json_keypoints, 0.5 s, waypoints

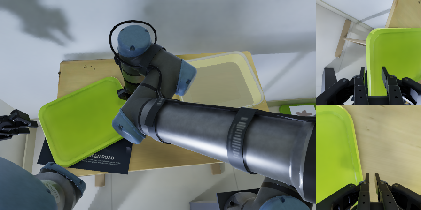R 410 0 47, 0 -1 -100, 26 -97 0, 13. L 330 346 63, 19 -46 -87, 33 -80 50, 34. Camera 82 4 753, 39 -9 -92, -10 -99 5
{"right": {"points": [410.2, 0.5, 167.3, 405.4, 15.8, 47.3, 413.8, -15.9, 47.4]}, "left": {"points": [307.3, 401.3, 166.6, 339.2, 324.4, 76.0, 321.5, 368.1, 49.0]}}

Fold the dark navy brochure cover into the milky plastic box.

{"right": {"points": [296.9, -32.1, 160.0, 302.9, -9.5, 39.9, 291.5, -55.9, 40.2]}, "left": {"points": [307.3, 401.1, 166.5, 339.1, 324.3, 75.9, 321.5, 367.9, 48.9]}}
